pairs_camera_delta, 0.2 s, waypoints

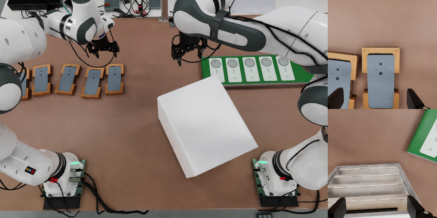R 110 -204 832, 12 56 82, 92 -37 11, 89. L -300 -280 1039, 1 35 94, 100 -4 1, 89. Camera 1047, -2 -35 -94

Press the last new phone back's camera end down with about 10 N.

R: position x=+1 y=+1 z=-3 rotation rx=-0.1 ry=+0.0 rz=-0.1 grip=+1 | L: position x=+1 y=-2 z=+1 rotation rx=+0.3 ry=+0.2 rz=-0.2
